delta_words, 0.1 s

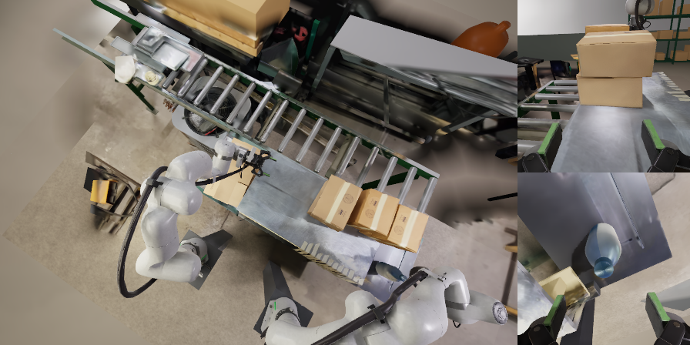R 808 1090 -334, -4 100 -3, 55 -1 -84, 86. L 83 1058 256, 92 0 -39, -39 0 -92, 86. Camera 1219, 0 98 21, 100 0 0

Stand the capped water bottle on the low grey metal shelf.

done
